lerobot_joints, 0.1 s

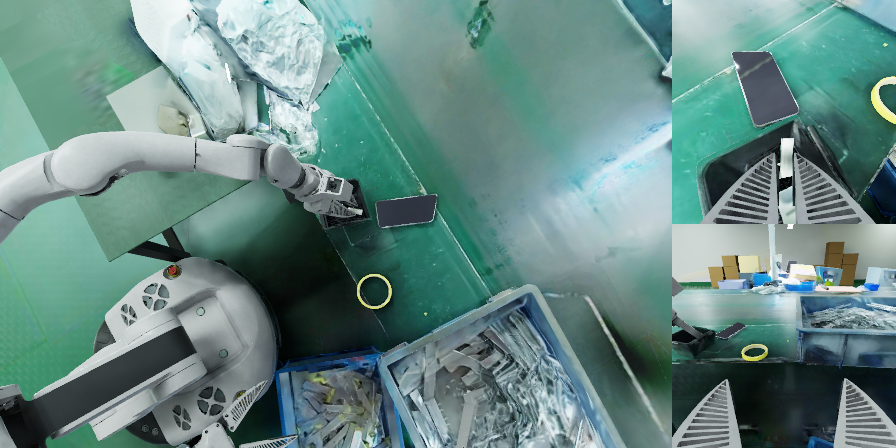R joints -127 4 8 -163 5 -17 6, 339 -260 170, 93 0 -38, -1 -100 -1, 119. L joints -33 25 104 -55 -79 37 -18, 724 59 46, 39 -39 -83, -70 -71 1, 16. Camera 570 -110 1247, 8 13 -99, 86 -51 1
{"right_j1.pos": -127.1, "right_j2.pos": 3.7, "right_j3.pos": 7.8, "right_j4.pos": -162.6, "right_j5.pos": 4.8, "right_j6.pos": -17.5, "right_j7.pos": 6.0, "right_grip.pos": 99, "left_j1.pos": -32.8, "left_j2.pos": 25.2, "left_j3.pos": 104.4, "left_j4.pos": -55.0, "left_j5.pos": -79.4, "left_j6.pos": 36.8, "left_j7.pos": -17.7, "left_grip.pos": 13}

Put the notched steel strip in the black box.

{"right_j1.pos": -127.1, "right_j2.pos": 3.7, "right_j3.pos": 7.8, "right_j4.pos": -162.6, "right_j5.pos": 4.8, "right_j6.pos": -17.5, "right_j7.pos": 6.0, "right_grip.pos": 99, "left_j1.pos": -32.7, "left_j2.pos": 25.4, "left_j3.pos": 104.6, "left_j4.pos": -55.2, "left_j5.pos": -79.3, "left_j6.pos": 37.1, "left_j7.pos": -17.9, "left_grip.pos": 10}
